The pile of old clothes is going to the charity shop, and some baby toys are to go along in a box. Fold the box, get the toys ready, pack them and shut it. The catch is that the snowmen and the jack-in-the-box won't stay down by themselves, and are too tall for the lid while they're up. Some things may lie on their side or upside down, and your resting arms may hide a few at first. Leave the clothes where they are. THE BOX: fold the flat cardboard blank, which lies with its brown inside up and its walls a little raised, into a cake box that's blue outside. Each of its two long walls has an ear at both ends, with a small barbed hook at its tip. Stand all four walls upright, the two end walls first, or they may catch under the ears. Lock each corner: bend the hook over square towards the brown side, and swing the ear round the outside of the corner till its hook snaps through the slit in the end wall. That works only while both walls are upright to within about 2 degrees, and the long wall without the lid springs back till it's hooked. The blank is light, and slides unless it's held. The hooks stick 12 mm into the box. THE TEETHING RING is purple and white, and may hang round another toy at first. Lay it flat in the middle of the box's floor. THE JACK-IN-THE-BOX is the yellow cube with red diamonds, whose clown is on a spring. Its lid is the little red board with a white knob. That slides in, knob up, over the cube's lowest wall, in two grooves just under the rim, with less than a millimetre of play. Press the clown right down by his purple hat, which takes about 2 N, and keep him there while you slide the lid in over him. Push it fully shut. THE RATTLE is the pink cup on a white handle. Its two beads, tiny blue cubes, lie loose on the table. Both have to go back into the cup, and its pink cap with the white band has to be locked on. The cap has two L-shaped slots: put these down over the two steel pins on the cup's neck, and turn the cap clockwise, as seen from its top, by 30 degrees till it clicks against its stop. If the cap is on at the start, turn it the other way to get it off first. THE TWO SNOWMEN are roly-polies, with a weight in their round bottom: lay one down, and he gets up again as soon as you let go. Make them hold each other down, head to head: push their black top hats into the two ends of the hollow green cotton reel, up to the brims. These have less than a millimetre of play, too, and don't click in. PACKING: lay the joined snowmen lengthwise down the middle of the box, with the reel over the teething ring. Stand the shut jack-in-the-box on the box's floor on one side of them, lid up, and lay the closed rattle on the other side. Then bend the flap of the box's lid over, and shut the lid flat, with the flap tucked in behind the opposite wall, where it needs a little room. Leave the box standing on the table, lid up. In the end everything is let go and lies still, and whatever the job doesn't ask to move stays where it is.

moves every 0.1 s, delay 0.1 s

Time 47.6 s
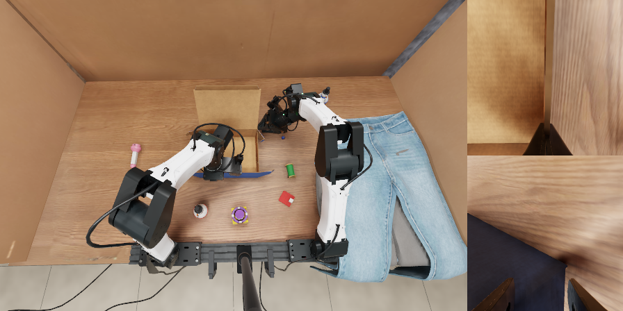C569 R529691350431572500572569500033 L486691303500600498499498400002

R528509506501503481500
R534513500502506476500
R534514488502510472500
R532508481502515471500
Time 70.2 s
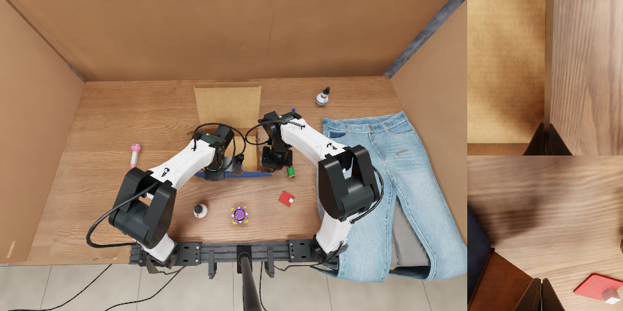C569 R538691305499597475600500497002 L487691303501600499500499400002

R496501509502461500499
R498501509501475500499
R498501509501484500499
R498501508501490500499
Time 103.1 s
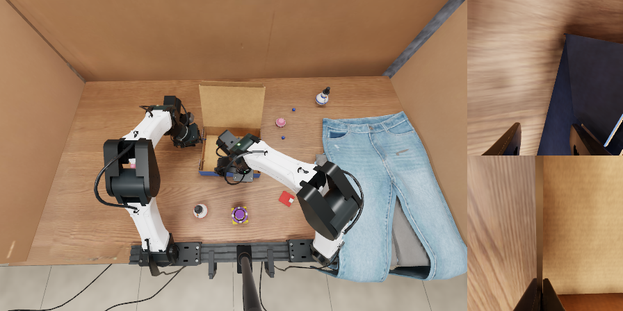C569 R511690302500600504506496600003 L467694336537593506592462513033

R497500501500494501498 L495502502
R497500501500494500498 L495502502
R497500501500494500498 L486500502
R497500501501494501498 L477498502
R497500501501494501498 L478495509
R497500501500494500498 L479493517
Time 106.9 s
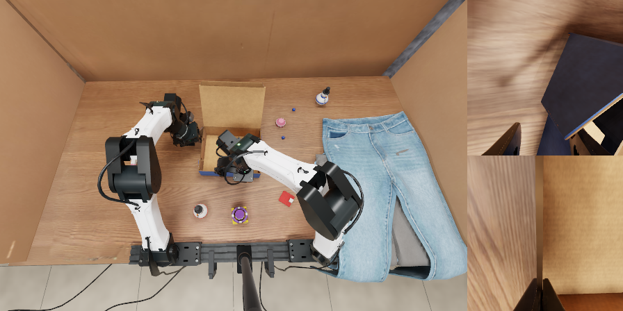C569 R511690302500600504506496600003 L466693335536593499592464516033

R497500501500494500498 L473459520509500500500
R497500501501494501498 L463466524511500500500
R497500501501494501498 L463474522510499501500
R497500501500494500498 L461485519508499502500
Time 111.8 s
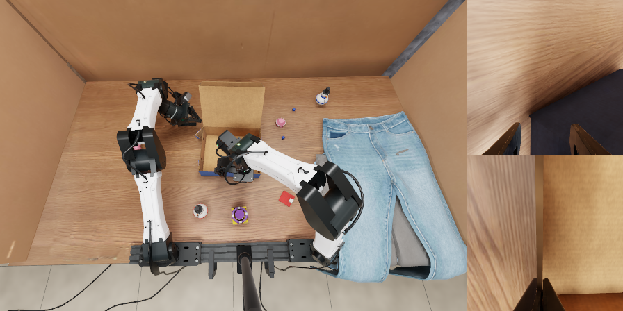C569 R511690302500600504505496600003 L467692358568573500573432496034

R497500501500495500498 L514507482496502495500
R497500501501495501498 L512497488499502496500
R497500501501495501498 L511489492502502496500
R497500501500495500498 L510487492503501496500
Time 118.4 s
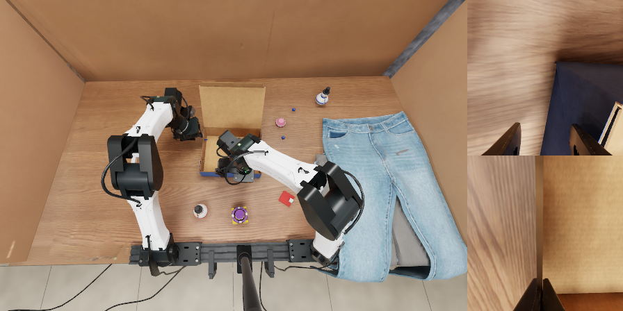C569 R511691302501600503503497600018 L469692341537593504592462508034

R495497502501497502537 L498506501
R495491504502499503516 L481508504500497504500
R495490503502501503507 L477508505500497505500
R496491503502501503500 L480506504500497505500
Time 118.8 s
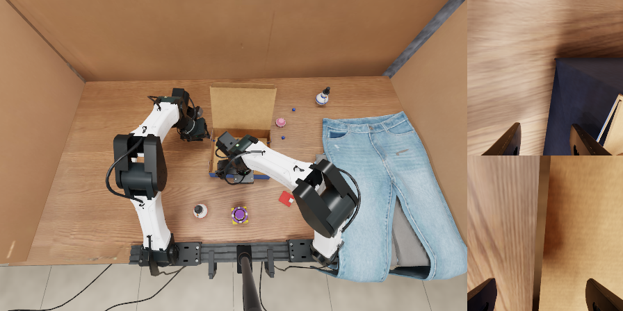C569 R511693302502600502499498600056 L473692340541591502591459506034

R496491504502502503500 L485504503500498505500
R496491504502501502500 L492501503501500504500
R497476504502501502500 L487490499
R497460504502501502500 L480480496
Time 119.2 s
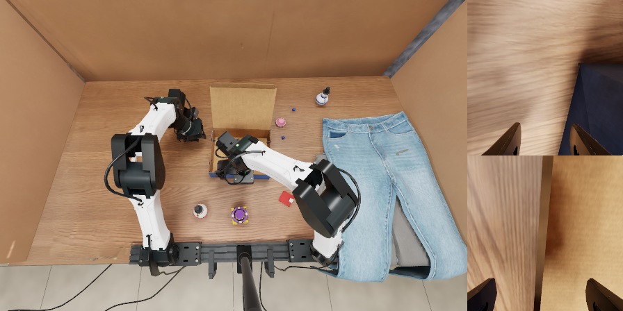C569 R511692302501600502499498600056 L470694341538593503592462508034

R496457491502499502500 L475470495
R495462479502496503500 L474461498505501501500
R496477465500493501500 L482461503507502500500
R497488459499493500500 L490462506509503500500
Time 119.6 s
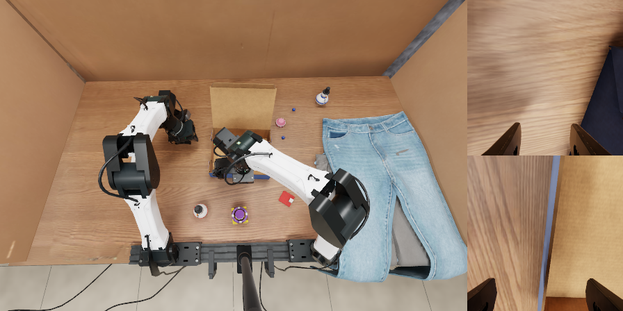C569 R508678297497600505494495600056 L461691337537593498592463512034

R503498453497493498500 L495467506509503500500
R507503464496496497500 L498472504507502500500
R507503465497496497500 L498475504507502500500
R506502461497495497500 L499476505507501500500
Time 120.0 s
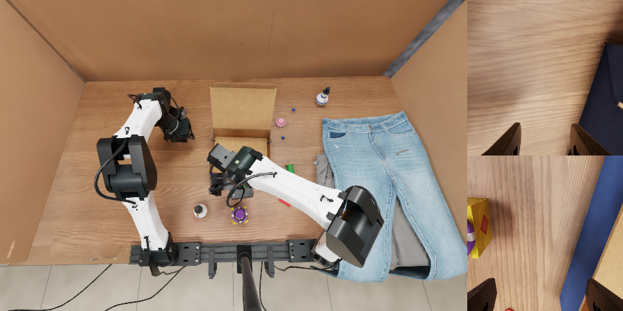C569 R507675285496600504485496599056 L460688337537593499592463510034

R505501456497494497500 L499476505506501500500
R505501466497496497500 L500477505506501500500
R507504472497498497500 L499477505506501500500
R508507475497499496500 L500480505506501500500
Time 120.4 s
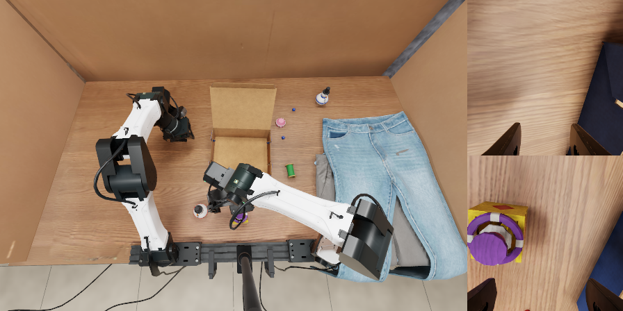C569 R505674274495600503477496597056 L460685338537593501593463509034

R509507475498498496500 L500487503504500500500
R508506479498499496500 L500496501
R508506483498500496500
R508507486498500496500 L501502498
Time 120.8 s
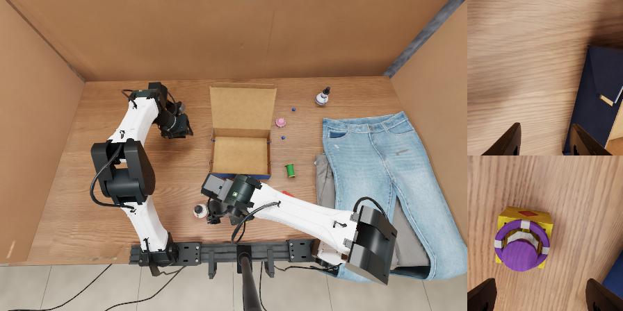C569 R505674268496600502473497596056 L460682339537593504593463507034

R510507488498500496500 L501502499
R510509491498501497500 L501502499
R509511494498502497500 L501502499
R509514495498502496500 L501502499
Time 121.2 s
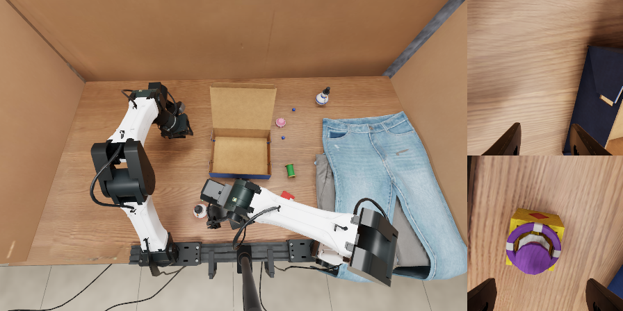C569 R506675265497600501472498596056 L460682339537593504593463507034

R507513496499501497500 L501502499
R507511496499501497500 L500502499
R508510497499501497500 L501502499
R507508497499501497500 L500502499
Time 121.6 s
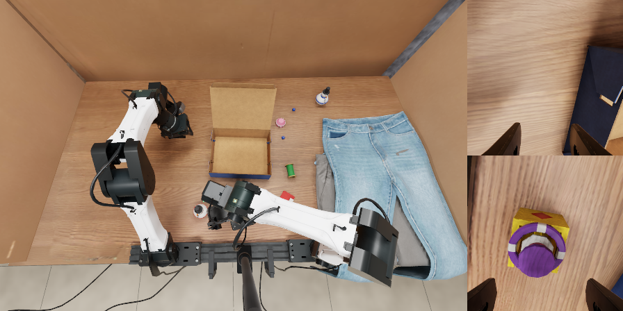C569 R506676265497600501472498596056 L460682339537593504593463507034

R507508497499501497500 L500502499
R507507497499501497500 L500502499
R505506498 L500502499
R503503499 L500502499
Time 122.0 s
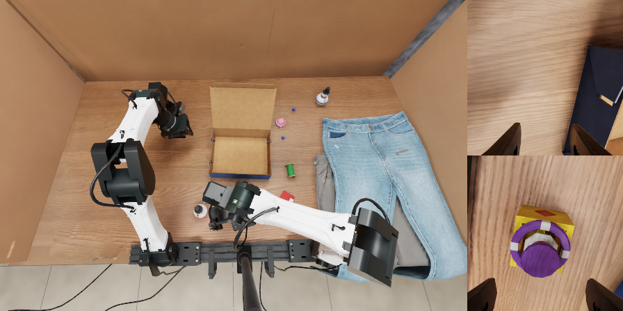C569 R507677264498600500472499596056 L460682339537593504593463507034

R502502500 L501502499
L500502499
L500502499
L500502499
L501502499
L501502499
R500513500500510499522 L500502499
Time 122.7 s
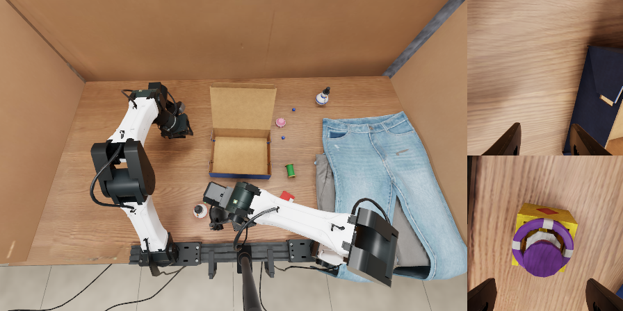C569 R507678264499600500473499596056 L460682339537593504593463507034

R500524501500519499522 L500502498
R501529500499517498511 L500502499
R503529500499512497500 L500502499
R502524500499506498500 L500501499
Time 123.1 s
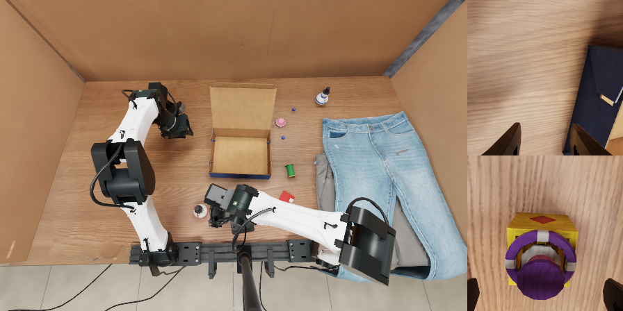C569 R507685265498600501487499599078 L460682338537593504593463507034

R502520500499504498500
R502513500499502498500
R502508500
R501505500
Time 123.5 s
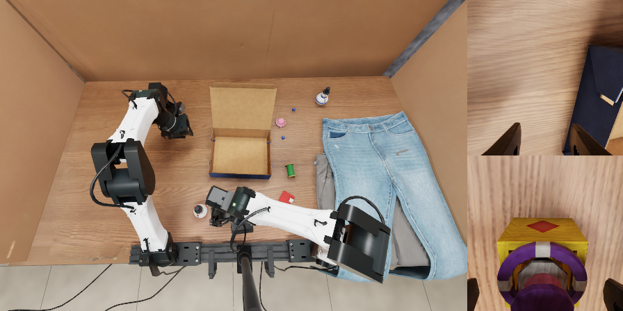C569 R507689264498600500489499599078 L460682338537593504593463507034

R500504501
R500504501
R500504501
R500503501
hold
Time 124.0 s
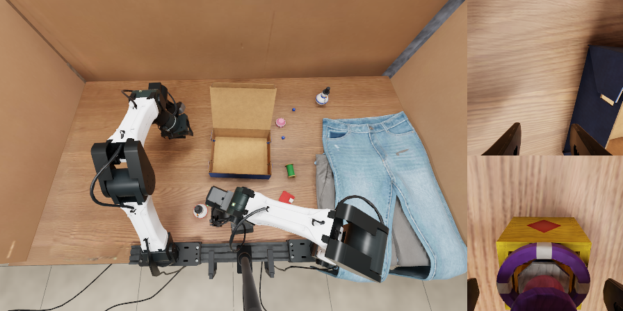C569 R507690264499600500489500599078 L460682338537593504593463507034

hold
hold
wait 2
R499500500500500500467
R499500500500500500467
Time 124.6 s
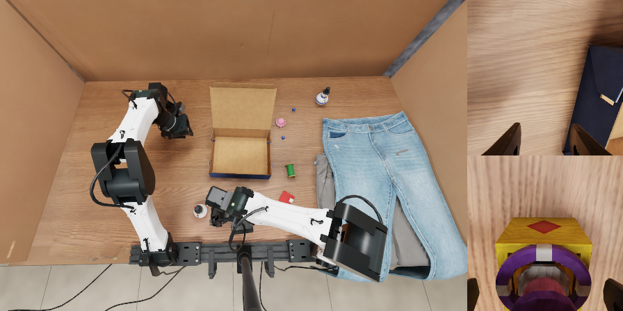C569 R507690264500600500489500599061 L460682338537593504593463507034

R499499500500500500484
R499499500501500500490
R499499500501500500490
R499499501501500500490
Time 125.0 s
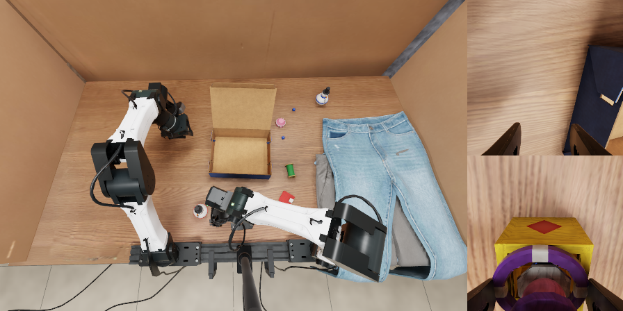C569 R507690264500600500490500599055 L460682338537593504593463507034

R497492502
R494486503
R493475504
R493468504
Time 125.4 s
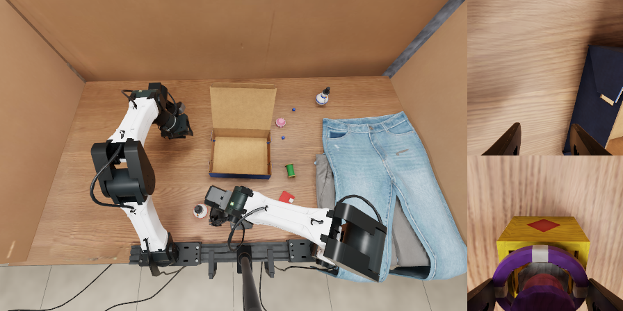C569 R507687264501600499490501599055 L460682338537593504593463507034

R494465504
R494462505502500503490
R497469524502510504490
R500476542502521505490
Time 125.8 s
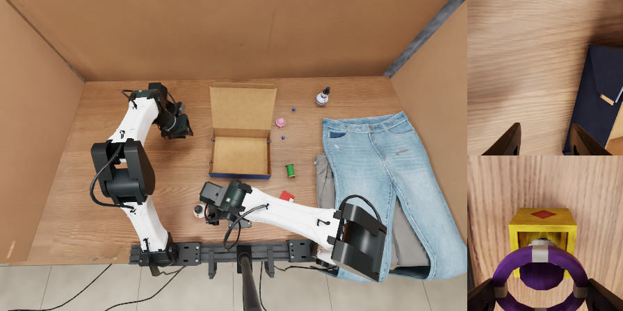C569 R506679266503600499491502600055 L460682338537593504593463507034

R503484561502526504490
R504491567501525502490
R504498569500522500490
R505500569500521499490
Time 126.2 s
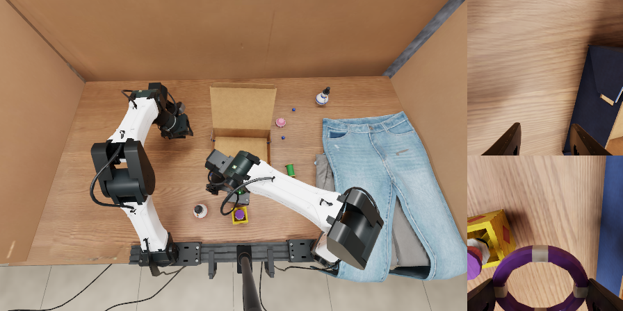C569 R507676288499600500520500598055 L460682338537593504593463507034

R504504569500519500490
R504508568500517500490
R504517565500514500490
R503523564500512500490
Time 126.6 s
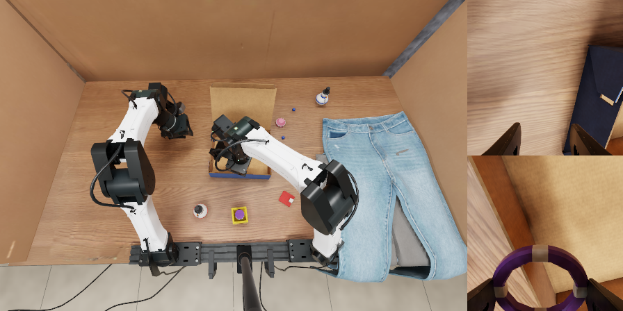C569 R508680312499600500540500592055 L460682338537593504593463507034

R503527549500509500490
R503527536500507500490
R501525519501503500490
R498523512
